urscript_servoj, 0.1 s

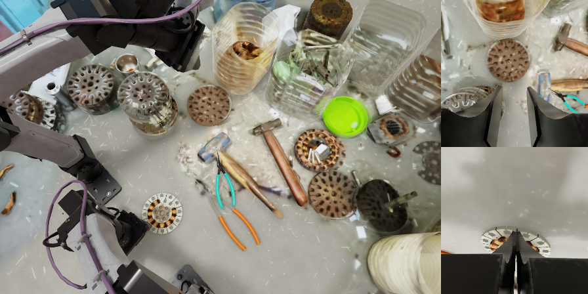R joints 96 95 53 -57 2 -92, 16 2 18, 4 -14 -99, -14 98 -15, 0. L joints -10 79 84 -52 0 -12, 345 161 247, 67 -11 -74, -2 -99 13, 30. Camera 114 -167 799, 23 24 -94, 72 -70 0
servoj([1.6771, 1.6504, 0.9218, -0.9914, 0.0275, -1.6053]) # right
rq_move(255) # right
servoj([-0.1757, 1.3871, 1.4649, -0.9018, -0.0063, -0.2042]) # left
rq_move(167) # left

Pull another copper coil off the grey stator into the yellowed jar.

servoj([1.6801, 1.6927, 0.9192, -0.9726, 0.0254, -1.6026]) # right
servoj([-0.3072, 1.0438, 1.1412, -0.8891, 0.0118, -0.5015]) # left
